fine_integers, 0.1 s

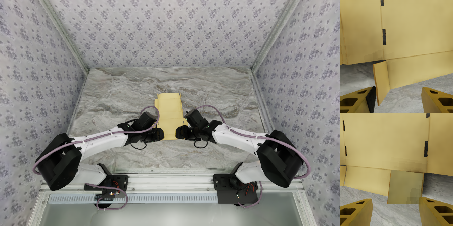R 221 -64 53, 25 44 -86, 5 -89 -45, 45. L 215 70 48, 27 -41 -87, 2 -90 44, 45. Camera -113 -3 855, 50 1 -86, 0 -100 -1
22134,-6432,5312,-26514,129,-3571,4503,21499,7020,4841,26715,1080,3606,4490

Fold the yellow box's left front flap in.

22210,-6889,5515,-26910,616,-3695,4548,22000,6571,5455,26855,1143,3874,4502
